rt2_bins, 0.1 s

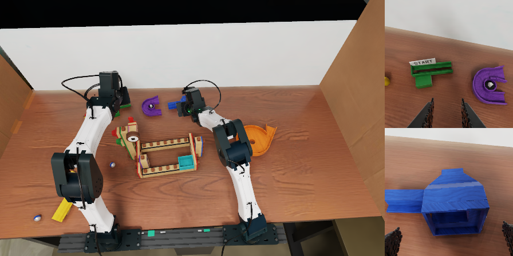R 592 -44 79, 76 20 -62, 25 -97 0, 89. L 514 248 251, 78 14 -61, 18 -98 1, 25. Camera -150 -30 964, 56 -2 -83, -4 -100 0

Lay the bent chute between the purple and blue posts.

0 133 128 123 128 128 126 36 128 128 128 128 128 128 193
